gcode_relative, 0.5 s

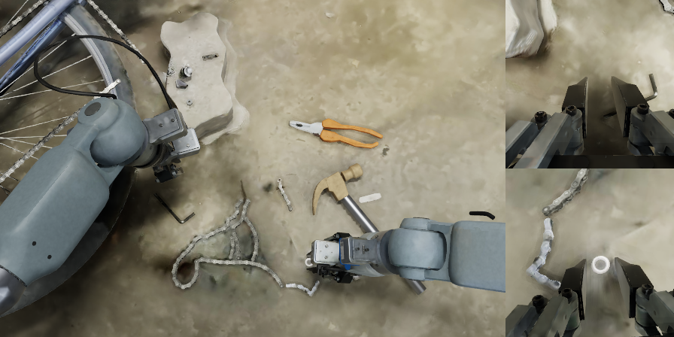R 234 -59 11, 4 50 -87, 100 -8 0, 26. L 421 186 95, 5 -23 -97, -96 -29 2, 21. Camera 130 62 1264, 23 -1 -97, -6 -100 0

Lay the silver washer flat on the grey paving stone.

T1 G91 G1 X0.7 Y0.5 Z0.0 A0.3 B0.1 C-0.1 S9.8
T2 G91 G1 X-57.6 Y6.2 Z-17.1 A-0.5 B-0.7 C12.5 S21.3
